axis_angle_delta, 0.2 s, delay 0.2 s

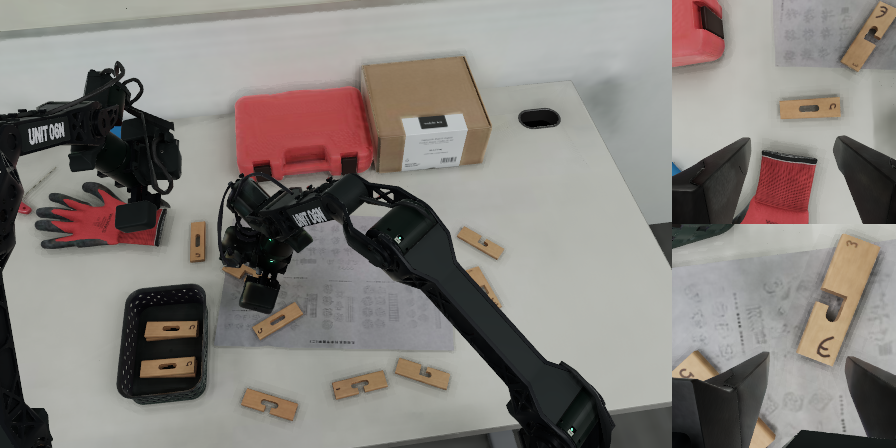R 374 59 42, 9 27 -96, 96 -27 1, 46. L 477 211 190, 24 -30 -93, -97 2 -26, 48. Camera -136 -28 949, 56 -5 -83, -9 -100 0

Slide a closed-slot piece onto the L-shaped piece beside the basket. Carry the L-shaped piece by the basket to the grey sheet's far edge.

right position: -1.6 -1.3 0.0; rotation: -0.05 0.04 1.00 12.7; gripper: 4.6
left position: -1.5 -2.8 -4.9; rotation: -0.01 0.43 -0.90 13.0; gripper: 4.6
